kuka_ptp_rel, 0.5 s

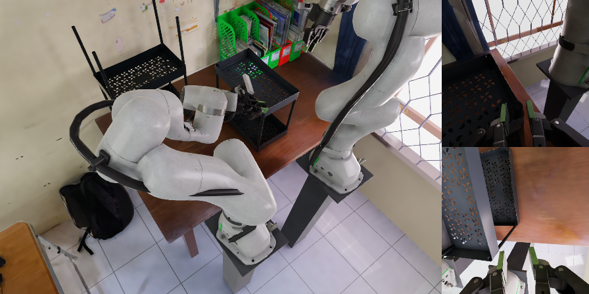R joints -42 -15 7 -137 19 109 -43, 372 -401 407, 1 34 -94, 2 -94 -34, 36. L joints 76 51 -91 -160 -30 151 121, 276 -91 326, -31 -85 -43, -94 34 0, 30. Camera -285 499 1219, 46 -32 -83, -57 -82 -1

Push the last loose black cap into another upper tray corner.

R: GRIP(35.7)
L: PTP_REL {A1 11.39, A2 -4.79, A3 -7.55, A4 -1.11, A5 2.84, A6 -4.84, A7 -4.53}
